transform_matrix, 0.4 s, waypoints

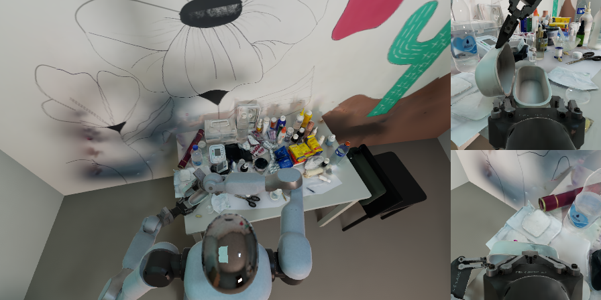R 477 191 109, 37 42 -83, 75 -66 0, 0. L 406 182 24, 62 -69 -37, -74 -67 0, 61. Camera -101 19 1410, 53 -1 -85, 0 -100 1
right matrix: 0.543 0.753 0.372 0.477 0.625 -0.658 0.421 0.191 0.562 0.004 -0.827 0.109; gripper: 0.000
left matrix: 0.247 -0.742 0.624 0.406 -0.272 -0.671 -0.690 0.182 0.930 0.001 -0.367 0.024; gripper: 0.061

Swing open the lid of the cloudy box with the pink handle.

right matrix: 0.499 0.804 0.325 0.456 0.675 -0.595 0.435 0.194 0.543 0.002 -0.840 0.149; gripper: 0.021
left gripper: 0.045
